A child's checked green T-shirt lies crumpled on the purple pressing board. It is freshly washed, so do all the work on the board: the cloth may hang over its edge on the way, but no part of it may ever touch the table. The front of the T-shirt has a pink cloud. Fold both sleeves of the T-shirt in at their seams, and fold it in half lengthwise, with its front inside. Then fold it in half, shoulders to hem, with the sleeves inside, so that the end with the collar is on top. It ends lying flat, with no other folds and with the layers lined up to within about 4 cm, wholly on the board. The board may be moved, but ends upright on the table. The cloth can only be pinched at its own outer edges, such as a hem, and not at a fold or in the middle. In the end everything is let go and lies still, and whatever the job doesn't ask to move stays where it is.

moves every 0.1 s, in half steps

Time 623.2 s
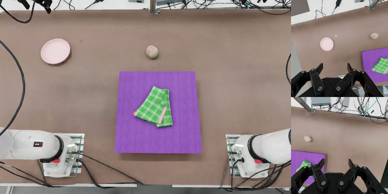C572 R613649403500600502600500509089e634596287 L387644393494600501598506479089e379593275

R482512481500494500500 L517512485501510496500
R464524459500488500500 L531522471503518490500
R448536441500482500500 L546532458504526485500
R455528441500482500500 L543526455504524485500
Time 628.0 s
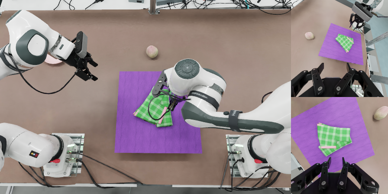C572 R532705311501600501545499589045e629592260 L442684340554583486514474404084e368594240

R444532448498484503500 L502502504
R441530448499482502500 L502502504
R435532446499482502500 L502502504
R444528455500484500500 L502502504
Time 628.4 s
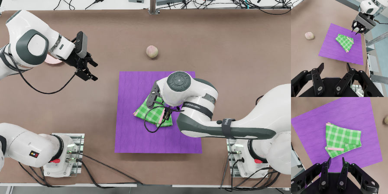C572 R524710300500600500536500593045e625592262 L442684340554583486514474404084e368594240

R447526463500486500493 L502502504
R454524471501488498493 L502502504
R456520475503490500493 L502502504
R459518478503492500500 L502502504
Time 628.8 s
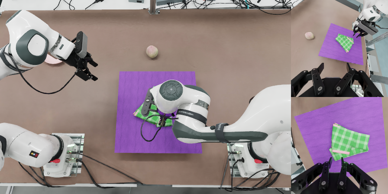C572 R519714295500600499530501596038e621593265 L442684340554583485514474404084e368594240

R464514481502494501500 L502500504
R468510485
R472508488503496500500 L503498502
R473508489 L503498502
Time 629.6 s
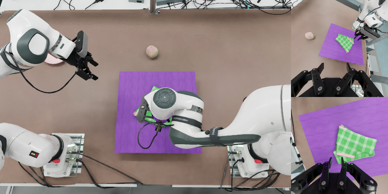C572 R515717291501600499525501597038e617595267 L443684340554583485514474404084e369593241

R483502499
R486500502
R486500502
R486500502
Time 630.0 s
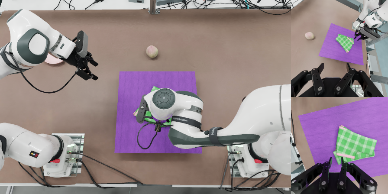C572 R514717291501600500525500597038e617595268 L443684340554583485514474404084e369593241

R487500500
R490500500
R494500501
hold
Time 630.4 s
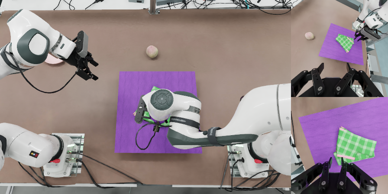C572 R513717290500600500525500597038e616595268 L443684340554583485514474404084e369593241

hold
hold
R504500501
R504500501
R504500501
R504500501
R504500501
R504500501
R504500501
R504500501
R504500501
R504500501
R504500501
R504500501
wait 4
R485516503513498500491
R469534506527498501491
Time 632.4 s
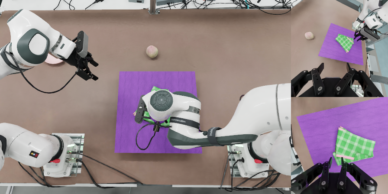C572 R513718292501600505525495597033e615595269 L443684340554583485514474405084e369593241

R466556501522498502491
R469570488510498503500
R476572489
R481556498
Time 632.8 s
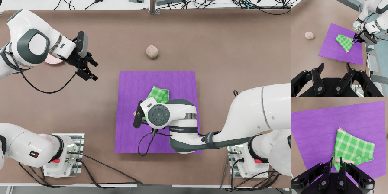C572 R511725292501599513524487596029e611597271 L443684340554583485514474405084e369593241

R484546500
R484536500
R484532500
R486530499
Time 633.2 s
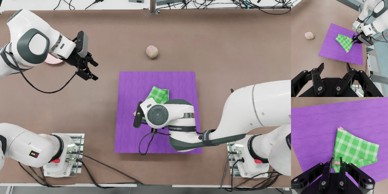C572 R510730293501599513524487596029e608599274 L443684340554583485514474405084e369593241

R487530497
R487530497
R487532497
R487530497
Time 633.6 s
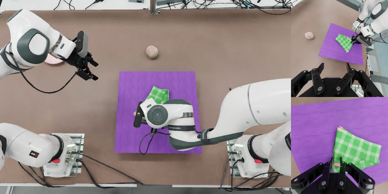C572 R510732293501599513524487596029e607599275 L443684340554583485514474405084e369593241

R488524496
R488518493
R488514493
R488514493
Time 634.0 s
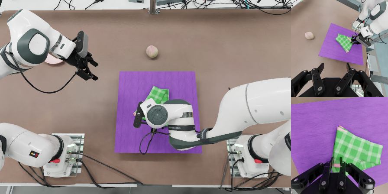C572 R510733293501599513524488596029e606600276 L443684340554583485514474405084e369593241

R489514494
R491512495
R492508497
R493504499
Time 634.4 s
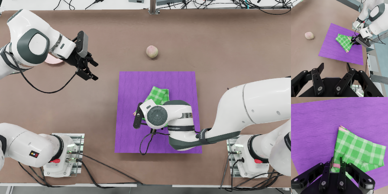C572 R509735292500599512524488596029e605600276 L443684340554583485514474405084e369593241

R494500501
R495498503
R496496502
hold
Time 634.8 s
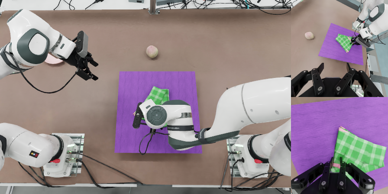C572 R509735293500599512524489596029e605601276 L443684340554583485514474405084e369593241

hold
hold
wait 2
R503504500
R502510501
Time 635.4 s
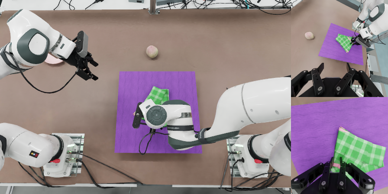C572 R508735293500599512524489596029e605601277 L443684340554583485514474405084e369593241

R502510501
R502508501
R500504500
hold
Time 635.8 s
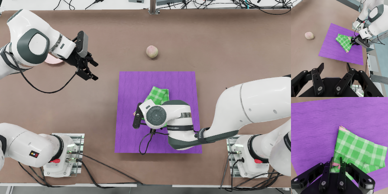C572 R509736293500599512524489596029e604601277 L443684340554583485514474405084e369593241

hold
R499506502
R500510503
R499510502
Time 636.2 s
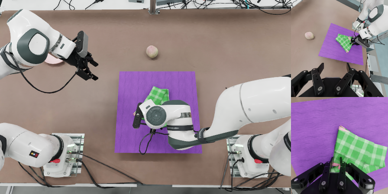C572 R509736293500599512524488596029e604601277 L443684340554583485514474405084e369593241

R499508502
R497506500
R497504500
R497504500
R497504500
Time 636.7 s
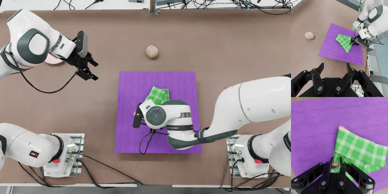C572 R509737293500599512524488596029e604601277 L443684340554583485514474405084e369593241

R498504499
hold
hold
hold
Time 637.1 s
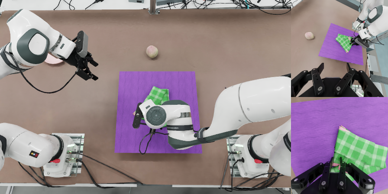C572 R508737293500599512524488596029e604601277 L443684340554583485514474405084e369593241

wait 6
R503492500
R503480500
R503480500
R503480500
R503480500
R503480500
R503482500
R504482498
R507484498
R507486498
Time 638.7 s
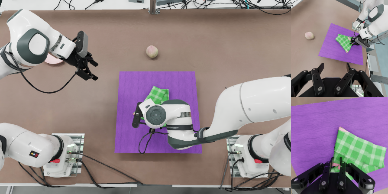C572 R508735293499599512525488596029e604601277 L443684340554583485514474405084e369593241

R507490498
R505496497
R504502498
R504506498
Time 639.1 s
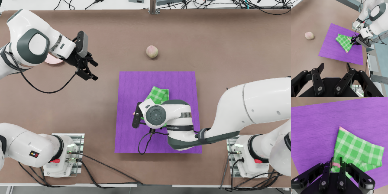C572 R508734293500599512524488596029e605601276 L443684340554583485514474405084e369593241

R503506500
R503506500
R503504500
hold
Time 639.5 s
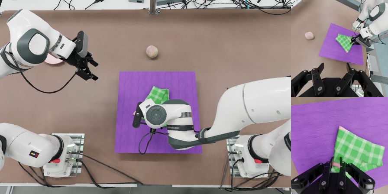C572 R509734293500599512524488596029e605601276 L443684340554583485514474405084e369593241

hold
hold
hold
hold
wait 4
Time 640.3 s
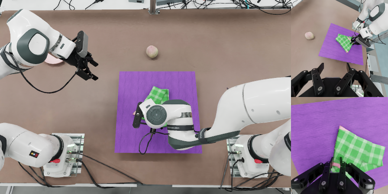C572 R509734293500599512524488596029e605601276 L443684340554583485514474405084e369593241

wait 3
R497502498
R495504493
R495504493500500500472
R495504493500500500472
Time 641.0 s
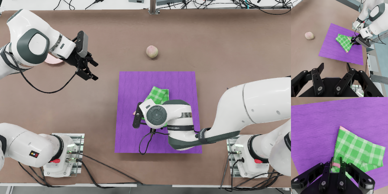C572 R509734293500599512524489596020e605601276 L443684340554583485514474405084e369593241

R495504496500500500472
R497504498500502500489
R497504498500502500489
R497504498500502500489
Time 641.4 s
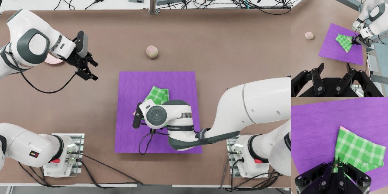C572 R509734292500599512524489596012e605601276 L443684340554583485514474405084e369593241

R497504498
R497504498
R497504498
R497504498
R497502500
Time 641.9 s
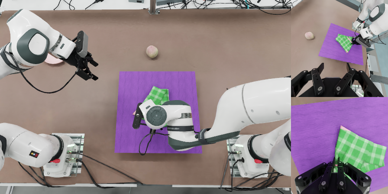C572 R509735292500599512524489596012e605601276 L443684340554583485514474405084e369593241

hold
R498500503
R498500503
R498500503
R498500503
R498500503
R498500503
R498500503
hold
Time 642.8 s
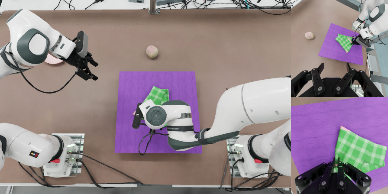C572 R508735292500599511525489596012e605601276 L443684340554583485514474405084e369593241

hold
hold
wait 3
R502470507
R504440514
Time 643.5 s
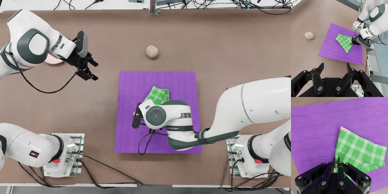C572 R508734292499599512525489596012e605601276 L443684340554583485514474405084e369593241

R508412519
R514388521
R520406513
R523432506
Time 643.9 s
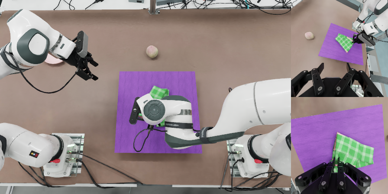C572 R506723296499599513526488596012e608599274 L443684340554583485514474405084e369593241

R525462497
R523482493495496496490
R523490490495496496490
R523490490495496496490
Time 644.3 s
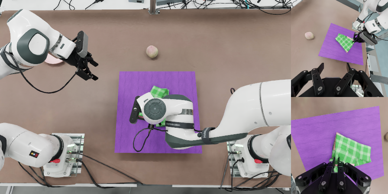C572 R507721296500599513526488596012e610598272 L443684340554583485514474405084e369593241

R519488495
R517488498
R513490500
R508494499
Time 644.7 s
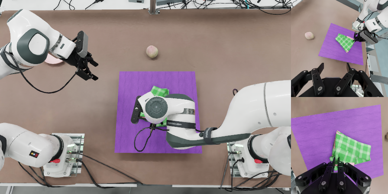C572 R509720295500599511524489596012e612597272 L443684340554583485514474405084e369593241

R504498498
hold
R497502500
R494502501
R494502501
R494502501
R494502501
R494502501
R494502501
R494502501
R494502501
R494502501
R494502501
R494502501
R494502501
R496504499
R497504500
R497504500
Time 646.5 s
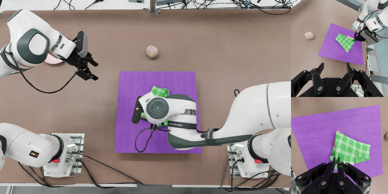C572 R509720295500599512524488596012e612597271 L443684340554583485514474405084e369593241

R497504500
hold
hold
hold
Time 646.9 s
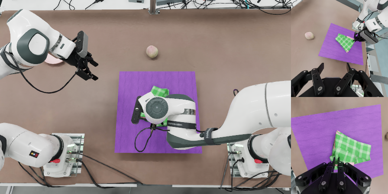C572 R509720295500599511524489596012e612597271 L443684340554583485514474405084e369594241

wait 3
R505480507496516502490
R510460513493532502490
R517440521492546504490
R526426526492552504490
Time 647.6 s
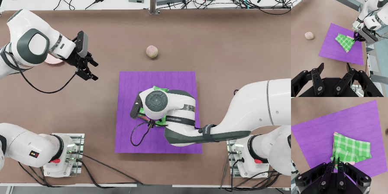C572 R508718296500600507535493594012e612597272 L443684340554583485514474405084e369594241

R533416526492554504490
R538412523490556503490
R541406522493554499490
R541400522492552497490
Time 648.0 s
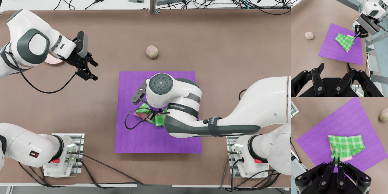C572 R510707300498600502558500581012e617595269 L443684340554583485514474405084e369594241

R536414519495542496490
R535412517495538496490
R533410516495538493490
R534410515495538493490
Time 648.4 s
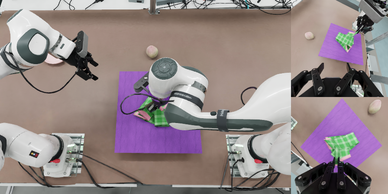C572 R512696304499600499573501568012e621594266 L443684340554583485514474405084e369594241

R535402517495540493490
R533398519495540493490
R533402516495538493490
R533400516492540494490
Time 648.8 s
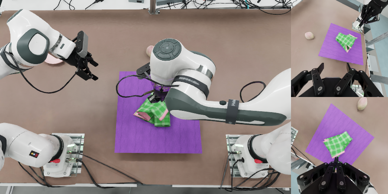C572 R515682307502600496584501554004e623593265 L443684340554583485514474405084e369594241

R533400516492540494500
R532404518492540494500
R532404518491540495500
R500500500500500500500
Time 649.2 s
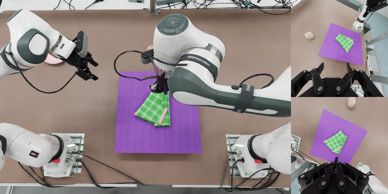C572 R518668311502600492593501536001e624593266 L443684340554583485514474405084e369594241

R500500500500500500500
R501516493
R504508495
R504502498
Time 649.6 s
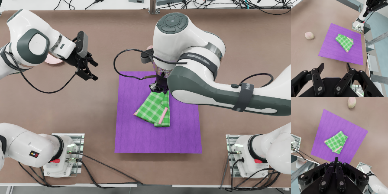C572 R517669311502600491593502537001e623593266 L443684340554583485514474405084e369594241

R504502498
R504502498
R497528485506486499514
R491554473508472499505
R490558474508470499505
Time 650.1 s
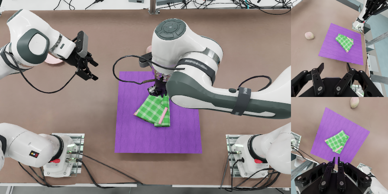C572 R516671309502600491591502541013e623593266 L443684340554583485514474405084e369594241

R490570474511462499500
R489574476514456498505
R490562484513462500505
R489568478514460498511
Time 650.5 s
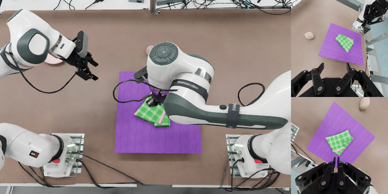C572 R514681303503600496583500556011e622593265 L443684340554583485514474405084e369594241

R486572476514456498506
R488560483513462500505
R486568479513458500506
R485572478514456498505
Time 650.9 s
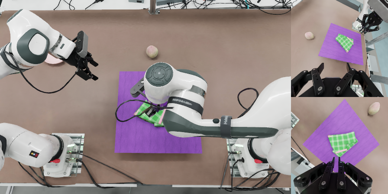C572 R511691298503600501570497572019e621594265 L443684340554583485514474405084e369594241

R488560483512462497505
R486568479512458497506
R483574479513454500506
R486564486510462500505
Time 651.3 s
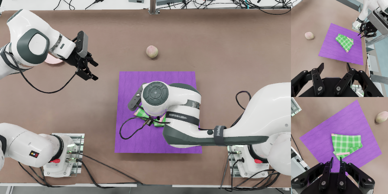C572 R509701294502600507555493583028e618594266 L443684340554583485514474405084e369594241

R489574491510462500500
R490580500511462499500
R490586503513460500500
R492590504510468500500
